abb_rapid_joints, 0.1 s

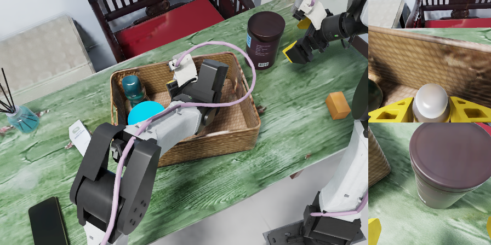R joints -32 117 97 -48 -44 -68, 452 -380 154, 60 45 -66, 66 -74 9, 94. L joints -44 124 84 -2 -48 -32, 466 -53 106, 87 19 -45, 20 -98 -3, 30. Camera -6 -1 710, 49 -4 -87, -28 -95 -11
T_ROB_R: MoveAbsJ [-32.3,117.1,97.0,-48.2,-44.1,-67.5], vmax, fine, tool0;
T_ROB_R: g_MoveTo 93.5;
T_ROB_L: MoveAbsJ [-44.4,124.4,84.3,-2.4,-48.3,-32.4], vmax, fine, tool0;
T_ROB_L: g_MoveTo 30.4;

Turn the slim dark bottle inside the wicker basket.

T_ROB_R: g_MoveTo 94.4;
T_ROB_L: MoveAbsJ [-44.5,120.0,82.0,5.1,-39.8,-22.0], vmax, fine, tool0;
T_ROB_L: g_MoveTo 17.1;
